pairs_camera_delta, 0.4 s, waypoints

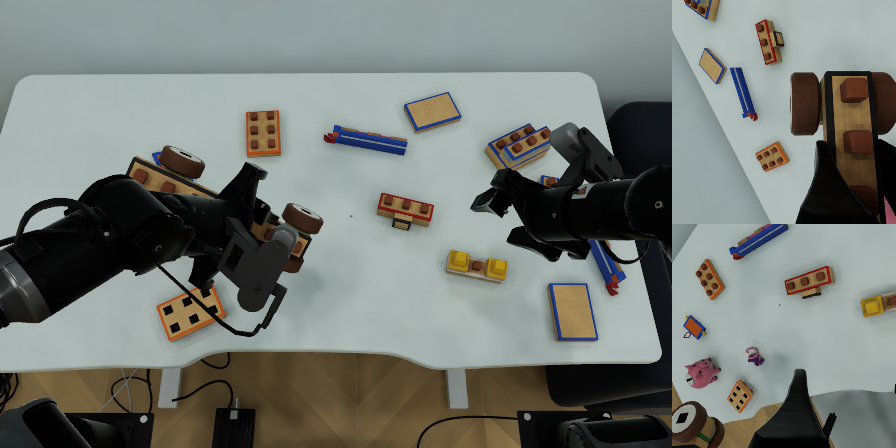R 204 -7 646, -39 5 92, 75 59 29, 62. L -89 6 621, 37 3 93, -46 88 15, 31. Camera 854, 1 -40 -92

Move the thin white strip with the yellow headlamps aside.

R: position x=+86 y=+23 z=+47 rotation rx=+5.6 ry=+15.5 rz=-24.9 grip=+1 | L: position x=+78 y=+20 z=+70 rotation rx=-23.7 ry=+4.1 rz=-19.2 grip=-31
